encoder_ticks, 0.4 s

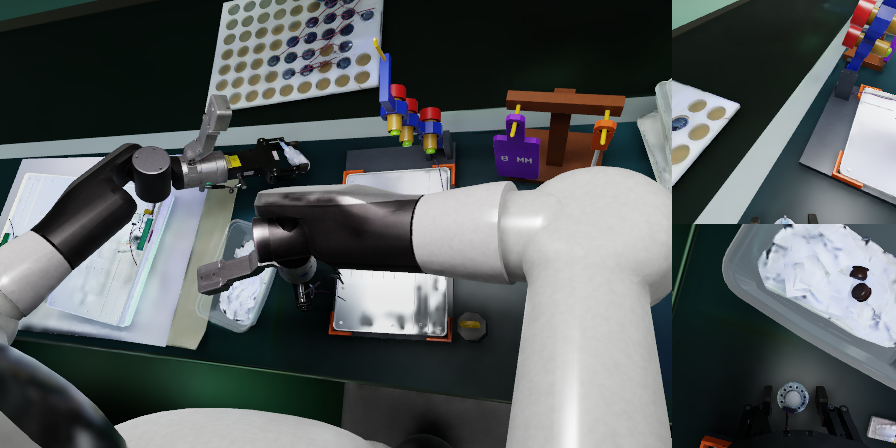R joints 71 5 -101 -86 40 51 31, 274 156 18, -10 33 -94, 96 28 0, 41. L joints -59 53 87 -70 -55 3 -36, 517 197 42, 40 -68 -62, -86 -50 0, 46. Camera 145 -199 773, 29 36 -89, 11 -93 -34
2855,2102,904,1064,2500,2633,2403,41,1376,2656,3041,1250,1424,2078,1641,46

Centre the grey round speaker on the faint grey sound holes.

2850,2101,901,1069,2497,2628,2401,35,1376,2656,3041,1250,1424,2078,1641,46
